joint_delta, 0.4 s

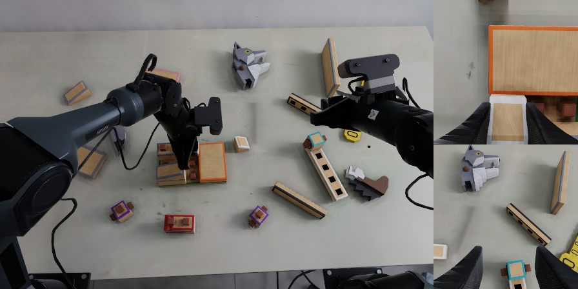R joints 11 69 -47 -1 30 1, 324 -244 232, 69 12 -72, 17 -99 0, 42. L joints -34 119 -79 -15 50 62, 321 36 59, 1 -22 -98, -100 -5 0, 30. Camera 4 0 717, 44 -3 -90, -2 -100 2

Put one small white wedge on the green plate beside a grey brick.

R500500500500500500502 L505507508492485508470
